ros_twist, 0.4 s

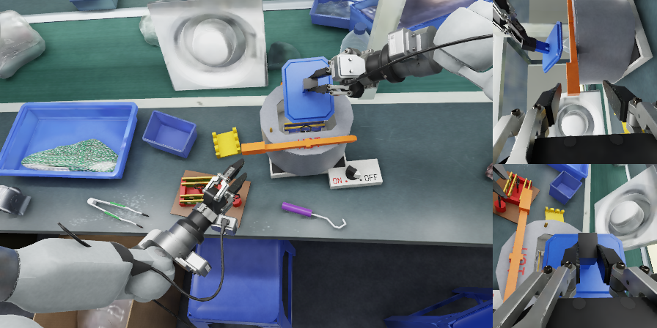R 620 9 262, 27 74 -62, 87 9 48, 22. L 474 159 145, 85 -51 -11, -12 0 -99, 52. Camera 141 34 850, 44 15 -89, 8 -99 -12

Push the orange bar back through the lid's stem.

right_twist: {linear: {x: 0.000, y: 0.000, z: 0.000}, angular: {x: 0.00, y: 0.00, z: 0.00}}
right_gripper: {position: 0.000}
left_twist: {linear: {x: 0.007, y: 0.020, z: 0.012}, angular: {x: 0.00, y: -0.21, z: 0.05}}
left_gripper: {position: 0.052}
